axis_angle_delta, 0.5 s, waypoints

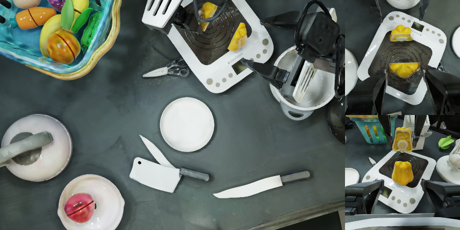R 10 -167 70, 58 66 -48, 74 -67 -1, 67. L 77 -93 93, -39 -41 -82, -74 67 1, 46. Camera -108 5 730, 6 0 -100, -28 -96 -2

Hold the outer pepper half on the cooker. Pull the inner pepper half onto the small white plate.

right position: -0.9 -1.2 1.7; rotation: -0.69 -0.61 -0.39 0.4; gripper: 6.8
left position: 0.5 0.0 2.0; rotation: -0.84 -0.38 0.39 1.4; gripper: 0.1
